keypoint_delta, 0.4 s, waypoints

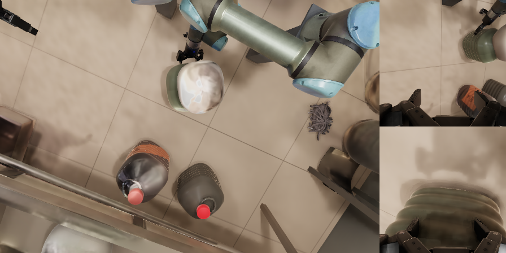R 55 1416 51, -13 80 -58, 97 21 7, 88. L -523 894 150, 29 89 -34, 83 -42 -38, 87. Camera 1531, 4 97 -22, 100 -5 0

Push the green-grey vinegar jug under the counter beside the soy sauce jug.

R500500490501498498501497498 L500500500504497499496501502
